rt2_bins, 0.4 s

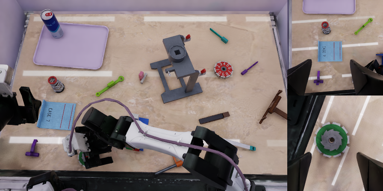R 133 186 53, -27 66 -70, 92 38 1, 85. L 229 336 286, 82 -4 -57, -6 -100 -1, 71. Camera 1 -10 907, 37 3 -93, 2 -100 -2

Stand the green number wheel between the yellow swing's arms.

0 127 128 128 128 128 128 0 127 128 127 128 129 128 42
